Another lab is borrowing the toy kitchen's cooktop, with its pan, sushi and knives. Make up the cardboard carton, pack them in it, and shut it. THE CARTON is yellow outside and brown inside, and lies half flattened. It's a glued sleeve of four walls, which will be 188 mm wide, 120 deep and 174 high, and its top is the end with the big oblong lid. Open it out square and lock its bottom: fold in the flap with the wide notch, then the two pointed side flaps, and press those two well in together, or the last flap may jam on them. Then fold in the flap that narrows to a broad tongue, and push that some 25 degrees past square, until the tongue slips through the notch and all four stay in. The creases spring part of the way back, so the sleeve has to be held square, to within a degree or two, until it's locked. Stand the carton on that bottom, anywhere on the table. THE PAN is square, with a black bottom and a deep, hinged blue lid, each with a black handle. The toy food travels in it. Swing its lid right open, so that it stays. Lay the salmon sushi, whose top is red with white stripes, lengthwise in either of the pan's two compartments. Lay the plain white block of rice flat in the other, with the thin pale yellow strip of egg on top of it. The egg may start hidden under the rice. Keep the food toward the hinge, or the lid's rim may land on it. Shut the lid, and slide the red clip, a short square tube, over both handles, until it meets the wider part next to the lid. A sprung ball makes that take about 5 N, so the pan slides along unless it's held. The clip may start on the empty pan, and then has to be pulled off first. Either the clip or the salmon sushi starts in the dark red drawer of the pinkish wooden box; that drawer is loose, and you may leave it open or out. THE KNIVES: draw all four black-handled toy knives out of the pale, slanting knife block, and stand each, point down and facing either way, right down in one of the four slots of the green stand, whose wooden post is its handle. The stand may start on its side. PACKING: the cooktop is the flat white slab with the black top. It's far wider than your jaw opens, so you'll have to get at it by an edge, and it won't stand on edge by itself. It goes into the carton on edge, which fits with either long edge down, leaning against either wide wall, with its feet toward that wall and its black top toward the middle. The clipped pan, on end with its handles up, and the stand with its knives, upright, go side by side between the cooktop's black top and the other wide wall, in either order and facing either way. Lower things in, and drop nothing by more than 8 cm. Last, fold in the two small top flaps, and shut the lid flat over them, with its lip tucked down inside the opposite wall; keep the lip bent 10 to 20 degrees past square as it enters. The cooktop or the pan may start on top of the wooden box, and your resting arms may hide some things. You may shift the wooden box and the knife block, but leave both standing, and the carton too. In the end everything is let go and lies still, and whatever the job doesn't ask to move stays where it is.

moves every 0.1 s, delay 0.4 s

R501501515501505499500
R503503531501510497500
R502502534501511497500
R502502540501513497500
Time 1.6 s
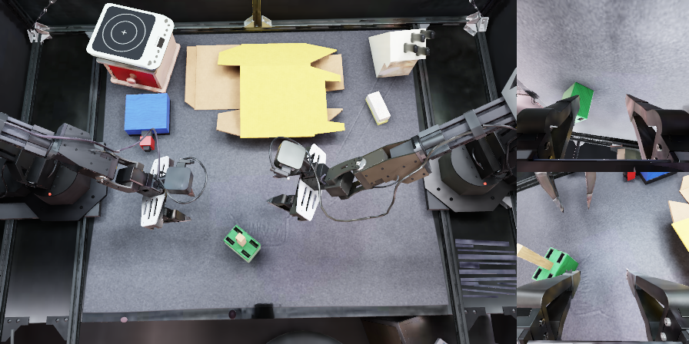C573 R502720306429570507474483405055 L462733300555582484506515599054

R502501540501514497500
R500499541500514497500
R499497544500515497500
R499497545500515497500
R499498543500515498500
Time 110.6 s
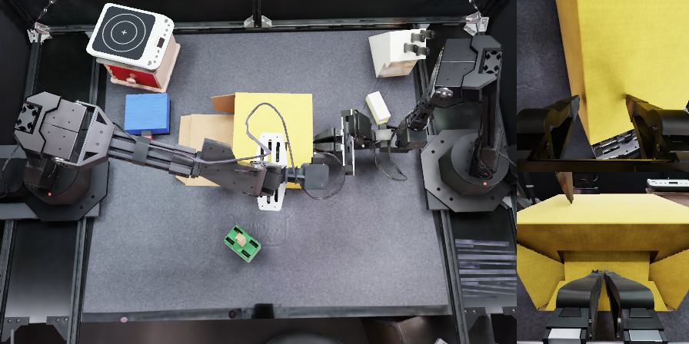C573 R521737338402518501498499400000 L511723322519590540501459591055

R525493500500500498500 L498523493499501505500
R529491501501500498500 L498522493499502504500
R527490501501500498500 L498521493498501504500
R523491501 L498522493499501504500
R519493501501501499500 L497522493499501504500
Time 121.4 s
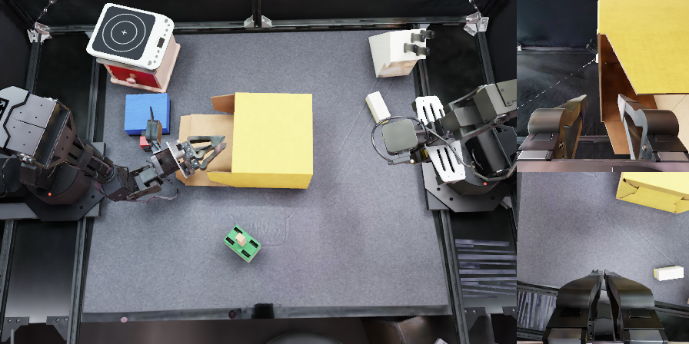C573 R567694313475597495519500402000 L478720339589502546497600500036

L516500506
L520502511
L520502513
L515501510
L512501509
L510499507
L509500507
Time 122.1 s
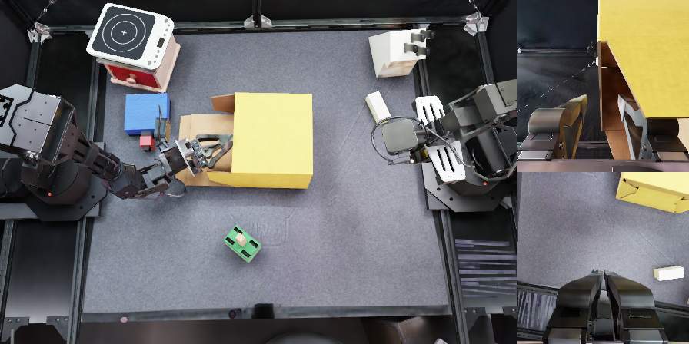C573 R567694313475597495519500402000 L483720340589502545498600500036

L508500507
L508499507
L505500506
L504500505
L504500505
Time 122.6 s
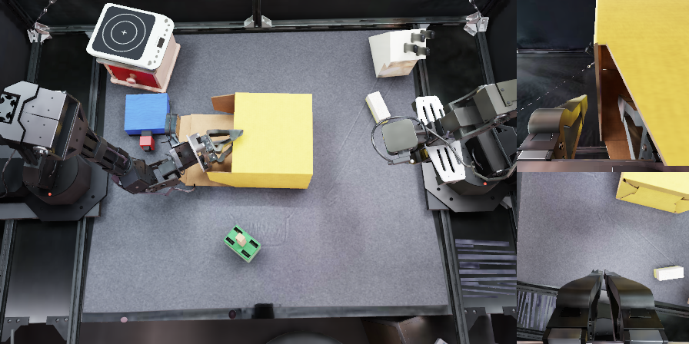C573 R567694313475597495519500402000 L488720343589502545497600500036

L503500505
L502500505
L501500504
L500499504
L500500504499499499464
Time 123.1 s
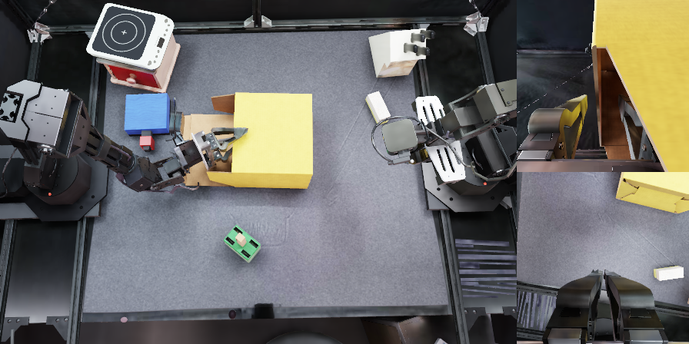C573 R567694313475597495519500402000 L490720344589502545497600500036

L500499504499499499464
L500499503500500499478
L499503502
L498504502
L498503502
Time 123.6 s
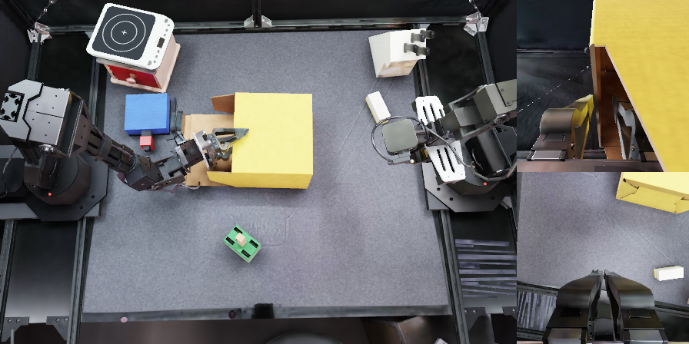C573 R567694313475597495519500402000 L491720345589501545498600500013

L498504501
L499502501
L499501502
L498502501
L498502502
L499502501
L499501501
L499501502
L498502502
L498502501
L499501502
L501491502
L504481502
L507474508494495497498
L510469514488490492498
L513467516484488488498
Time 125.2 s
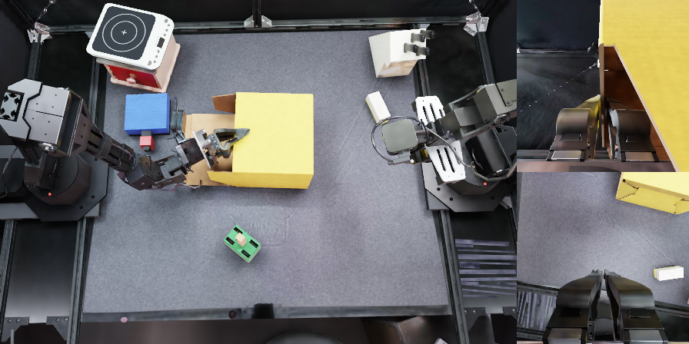C573 R567694313475597495519500402000 L491719345589501545499600500002

L514471515483489486498
L514475514482489485498
L514477514482490485498
L514478514482490485498
L514479513483490485498
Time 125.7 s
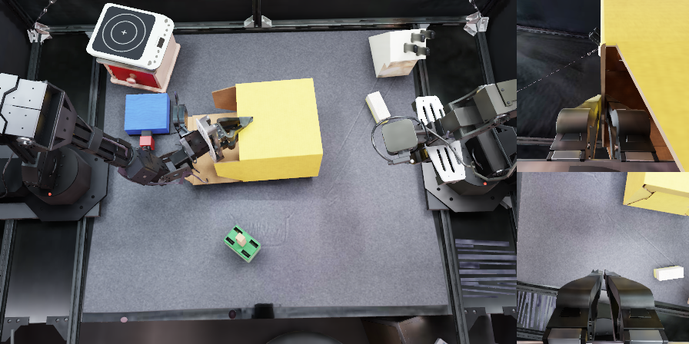C573 R567694313475597495519500402000 L493714350584505554504599486002

L514481511483490485498
L514484511482490485498
L513487510482490485498
L513487509482491485498
L513488508482491485498
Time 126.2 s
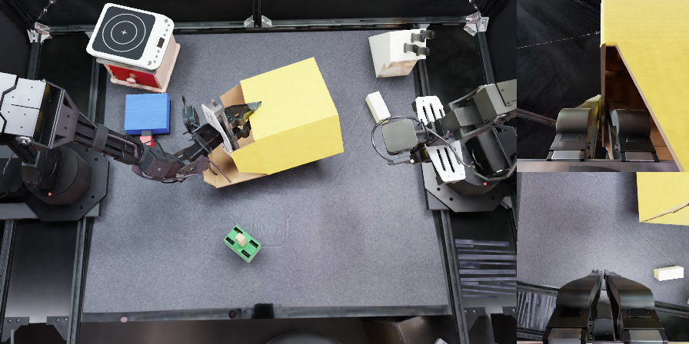C573 R567694313475597495519500402000 L497709357575505566525590464002

L513489507483491485498
L513489507483491485498
L513488505483491484498
L511489505482491484498
L510490505482491484498
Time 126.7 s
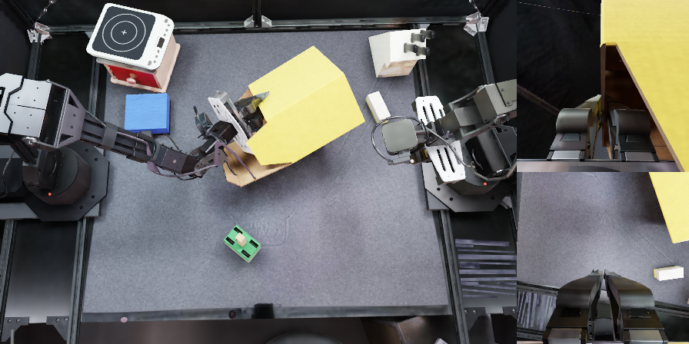C573 R567694313475597495519500402000 L501708361565511575548571448002

L510489504482491484498
L510490504483492484498
L509490503483491484498
L508490503483491484498
L507492501482491484498
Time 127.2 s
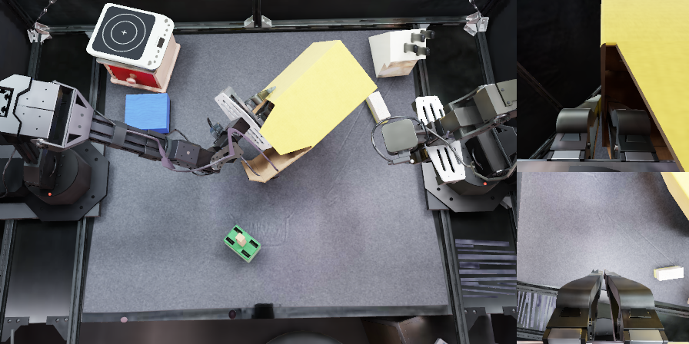C573 R567694313475597495519500402000 L505709363557519580567545441002

L507492501482491484498
L506492501482490484498
L506491500482490484498
L505492499482490484498
L505492498482490484498
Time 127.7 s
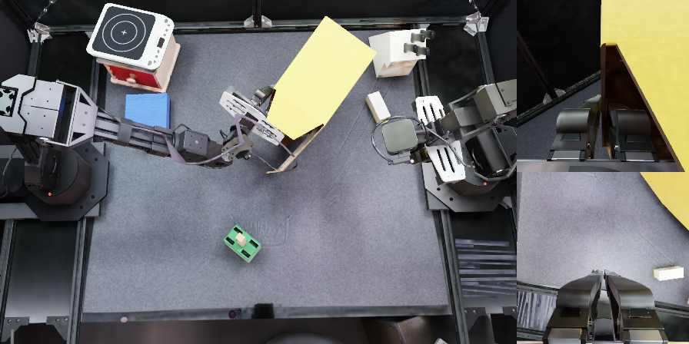C573 R567694313475597495519500402000 L507710364550529582582516444002

L505492497482490484498
L505492496483490484498
L504492496482490484498
L503492496482489484498
L503491494482489484498
